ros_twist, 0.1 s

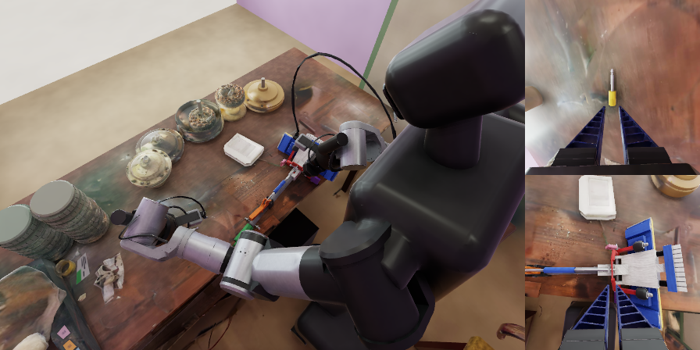R 310 -120 98, 51 -4 -86, 10 -99 11, 14. L 467 353 38, 19 -23 -96, -91 33 -26, 27. Camera 49 386 910, 37 -39 -85, -72 -69 0

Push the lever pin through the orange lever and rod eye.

right_twist: {linear: {x: 0.000, y: 0.000, z: 0.000}, angular: {x: 0.00, y: 0.00, z: 0.00}}
right_gripper: {position: 0.014}
left_twist: {linear: {x: 0.000, y: -0.006, z: -0.025}, angular: {x: 0.00, y: 0.00, z: 0.00}}
left_gripper: {position: 0.028}
